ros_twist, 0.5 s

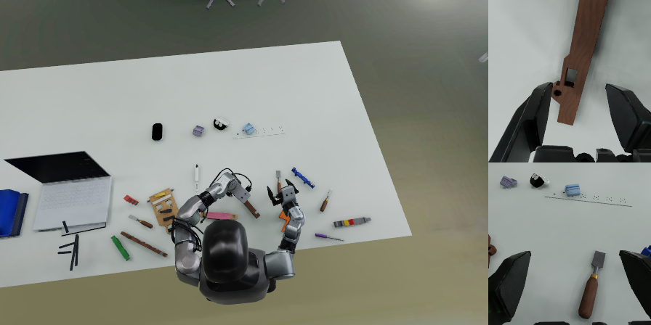R 309 -200 98, 91 29 -30, 30 -95 -3, 82. L 314 -12 38, 2 -14 -99, -69 71 -11, 49. Camera 24 -35 1083, 38 -3 -93, -7 -100 0

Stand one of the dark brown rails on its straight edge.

right_twist: {linear: {x: 0.000, y: 0.000, z: 0.000}, angular: {x: 0.00, y: 0.00, z: 0.00}}
right_gripper: {position: 0.082}
left_twist: {linear: {x: -0.004, y: -0.023, z: -0.003}, angular: {x: 0.18, y: 0.04, z: -0.24}}
left_gripper: {position: 0.048}
